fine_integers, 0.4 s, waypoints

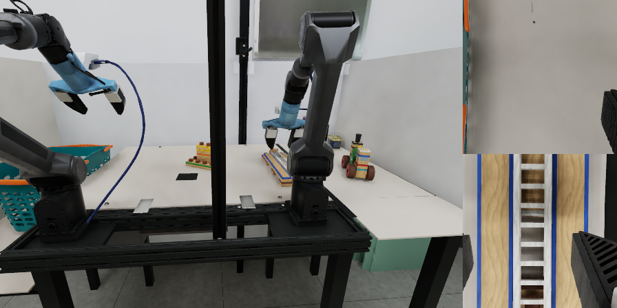R 302 -311 91, 40 2 -91, 2 -100 -1, 59. L 219 272 237, 67 -7 -74, -9 -100 1, 95. Camera -494 -54 318, 95 -8 -31, -9 -100 0
30206,-31081,9113,-30608,-347,-6471,5948,21850,27195,23658,28900,-1333,11148,9500

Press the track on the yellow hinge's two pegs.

30012,-31697,8755,-30660,-85,-6364,6080,21852,27209,23680,28901,-1335,11153,9554
